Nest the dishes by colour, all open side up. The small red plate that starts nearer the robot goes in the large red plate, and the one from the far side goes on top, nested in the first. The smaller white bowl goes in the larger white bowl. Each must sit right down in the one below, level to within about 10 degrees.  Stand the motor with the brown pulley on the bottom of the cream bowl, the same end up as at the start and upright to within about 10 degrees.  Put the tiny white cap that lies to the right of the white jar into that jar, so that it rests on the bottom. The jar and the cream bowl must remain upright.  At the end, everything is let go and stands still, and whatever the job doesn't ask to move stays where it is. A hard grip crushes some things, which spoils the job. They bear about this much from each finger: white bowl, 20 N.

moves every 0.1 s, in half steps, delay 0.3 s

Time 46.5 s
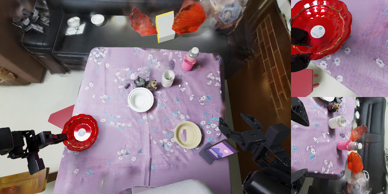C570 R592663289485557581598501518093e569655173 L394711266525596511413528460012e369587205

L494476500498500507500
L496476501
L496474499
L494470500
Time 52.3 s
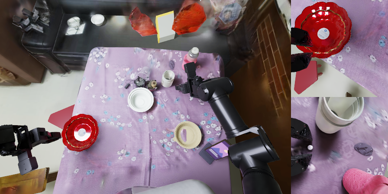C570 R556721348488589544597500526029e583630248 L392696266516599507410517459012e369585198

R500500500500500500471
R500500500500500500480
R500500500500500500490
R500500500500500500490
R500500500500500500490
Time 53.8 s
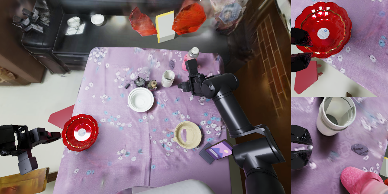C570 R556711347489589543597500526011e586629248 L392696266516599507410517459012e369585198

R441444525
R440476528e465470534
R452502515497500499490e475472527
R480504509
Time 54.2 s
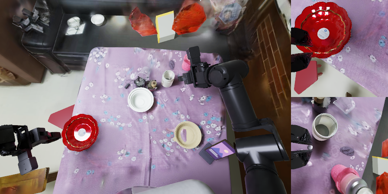C570 R551692349489589543597499526011e585624252 L392696266516599507410517459012e369585198

R480502509
R478504509
R473504509498500501490
R481502506e490480514
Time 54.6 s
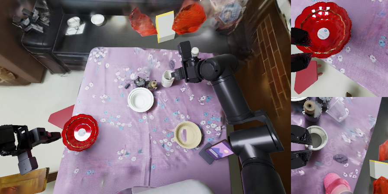C570 R542691353489590543597499526011e579620257 L392696266516599507410517459012e369585198

R487500504e497480511
R495502504
R495504504
R491502505
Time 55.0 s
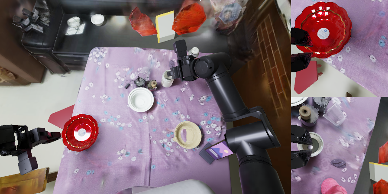C570 R537691354488590542597501525011e576618259 L392696266516599507410517459012e369585198

R490502503
R490502503
R494502502e496486508
Re500486506
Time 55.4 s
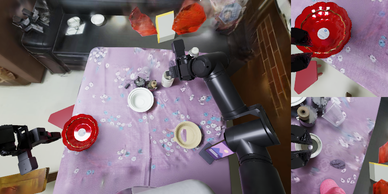C570 R536691355489590542597500525011e575616260 L392696266516599507410517459012e369585198

R509500501
R504500501
hold
hold
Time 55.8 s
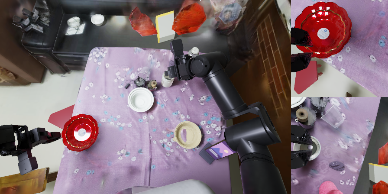C570 R534692355489590542597500526011e575615261 L392696266516599507410517459012e369585198

hold
R500514500
R500524500
R499526496
R497516497
R497514499e495494504
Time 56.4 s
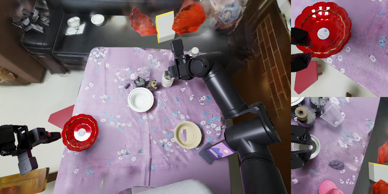C570 R535693356489590542597500525011e575615261 L392696266516599507410517459012e369585198

R496514499e496492506
R502514499
R502512499
R500510500
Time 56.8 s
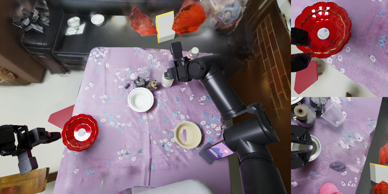C570 R534696355489590542597500525011e574615261 L392696266516599507410517459012e369585198

R497512499
R497510499
R497508499
R497504499
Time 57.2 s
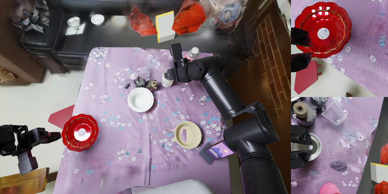C570 R535698356489590542597500525011e574615261 L392696266516599507410517459012e369585198

hold
hold
hold
R497500499498498501514
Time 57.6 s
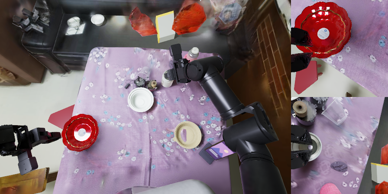C570 R535699356489590542597500525011e574615261 L392696266516599507410517459012e369585198

R497500499498498501507
R500498500499500498505
hold
hold
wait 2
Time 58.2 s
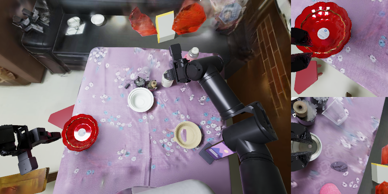C570 R535699355490590542597499526017e573615261 L392696266516599507410517459012e369585198

hold
R504454492
R506410486
R502428499
R498472507
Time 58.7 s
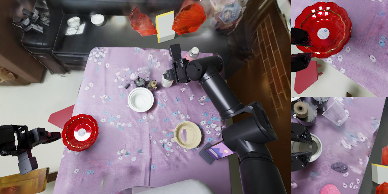C570 R535698354490591541597499526017e574615261 L392696266516599507410517459012e369585198

hold
hold
hold
hold
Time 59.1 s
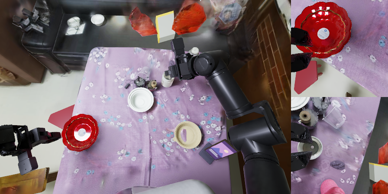C570 R535688354489590541597500526017e577614261 L392696266516599507410517459012e369585198

R478510484504506501530
R455518466511510503530
R450524462508508506523
R454524462508510504509
R454516469511512503500
R448520462509508503500
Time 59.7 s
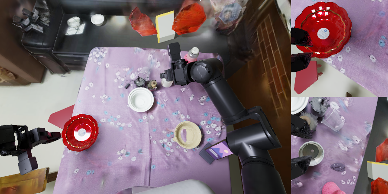C570 R530690350491588546598499521041e578621257 L392696266516599507410517459012e369585198

R471514476505504503500
R475510483503504503500e506510487
R479506488505506503500e505508490
R479510481504502499500
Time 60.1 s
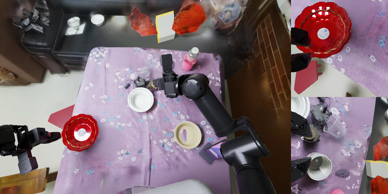C570 R522694344493585552599499515046e577631250 L392696266516599507410517459012e369585198

R484510484504502499500
R484508488504502501500
R486506490
R488506489503502501500
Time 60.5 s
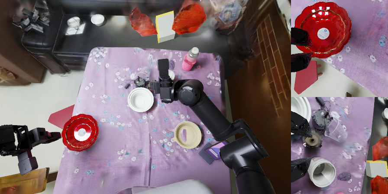C570 R518695342494583555599499511046e577633248 L392696266516599507410517459012e369585198

R489504493
R488506489500502500500e504500499
R489504493502504499500e504498501
R494502496
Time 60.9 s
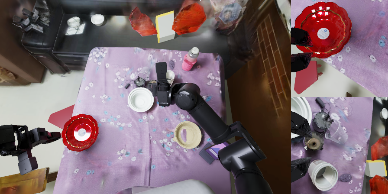C570 R516696340494582557599500510046e577635246 L392696266516599507410517459012e369585198

hold
hold
hold
hold
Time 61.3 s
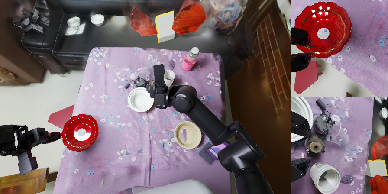C570 R514697339496582557600499509046e577635246 L392696266516599507410517459012e369585198

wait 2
R499514509
R497526518
R496528520
R497520518
R498516513
R500514513
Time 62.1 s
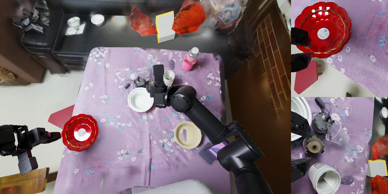C570 R514701341496582558600499508046e575635247 L392696266516599507410517459012e369585198

R499512509e499488511
R499510509e502486512
R501508508
R503508510
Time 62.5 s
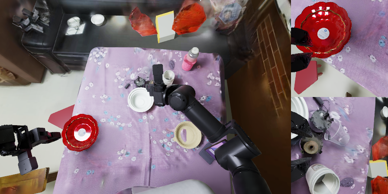C570 R513703343496582557600500508046e573634248 L392696266516599507410517459012e369585198

R499508509
R500506506
R499502503
hold
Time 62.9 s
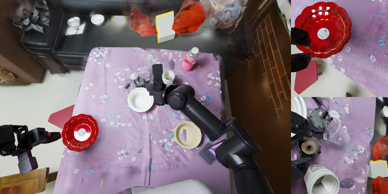C570 R513705345496582557600499508046e573633249 L392696266516599507410517459012e369585198

hold
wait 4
R500500500500500500460
R500500500500500500460
R500500500500500500462
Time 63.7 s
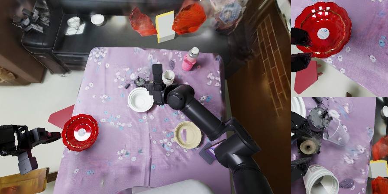C570 R513706345496582558600499508046e573633250 L392696266516599507410517459012e369585198

R500500500500500500470
R500500500500500500470
R500500500500500500470
hold
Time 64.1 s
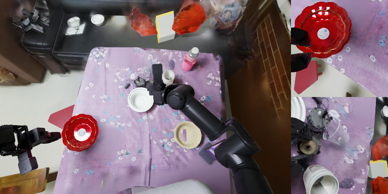C570 R513706345496582558600499508031e573633250 L392696266516599507410517459012e369585198

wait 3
R500474500
R500448500
R499408504
R502384506
R516410484503504503490
R530444463503508503490
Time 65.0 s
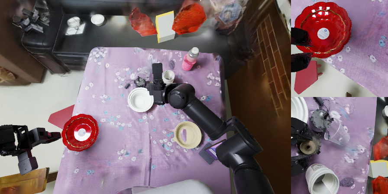C570 R514701343497583556600498509031e574632250 L392696266516599507410517459012e369585198

R534474449503506501490
R531484448503506501490
R535490445501508502490e550514459
R538498442501508502490e550512454
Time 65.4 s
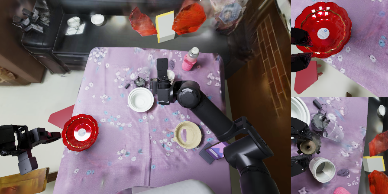C570 R518687338498582557600499505031e581632248 L392696266516599507410517459012e369585198

R537500440503508501490
R536500436501508502490
R537496440501508502490
R540496441503508501490
